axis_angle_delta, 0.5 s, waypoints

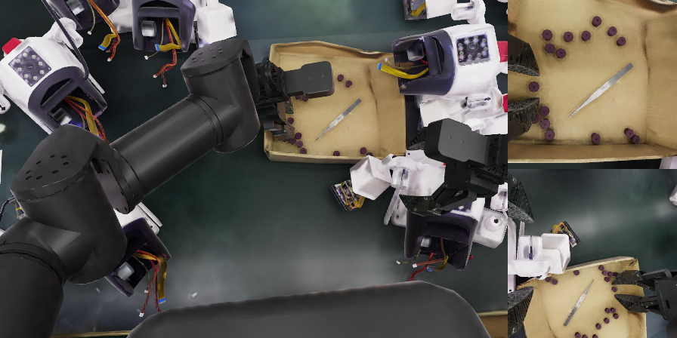R 285 -242 147, 11 43 -90, 96 -27 -1, 77. L 423 -72 16, 0 -35 -94, -100 -1 1, 29. Camera 159 13 979, 18 -1 -98, -6 -100 0

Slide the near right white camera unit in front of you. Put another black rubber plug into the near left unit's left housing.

right position: 0.2 0.3 -0.7; rotation: -0.60 -0.57 0.56 1.0; gripper: 3.8
left position: 0.1 0.1 0.0; rotation: 0.37 -0.74 -0.56 1.0; gripper: 0.6
